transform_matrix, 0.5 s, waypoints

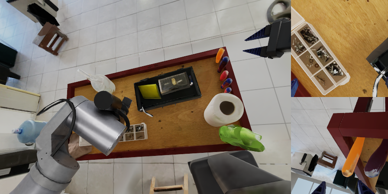R 473 -189 139, 53 43 -73, -83 44 -34, 39. L 339 366 197, 25 24 -94, 71 -71 1, 102. Camera 208 138 703, 33 20 -92, -25 -92 -29
right matrix: -0.179 -0.830 0.528 0.473 -0.785 0.444 0.432 -0.189 -0.593 -0.337 -0.731 0.139; gripper: 0.039
left matrix: 0.662 0.708 0.246 0.339 0.666 -0.706 0.239 0.366 0.342 0.006 -0.940 0.197; gripper: 0.102

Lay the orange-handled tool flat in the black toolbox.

right matrix: -0.270 -0.937 0.223 0.498 -0.656 0.349 0.670 -0.162 -0.705 0.034 -0.708 0.121; gripper: 0.038
left matrix: 0.662 0.708 0.246 0.339 0.667 -0.706 0.238 0.366 0.342 0.006 -0.940 0.197; gripper: 0.103
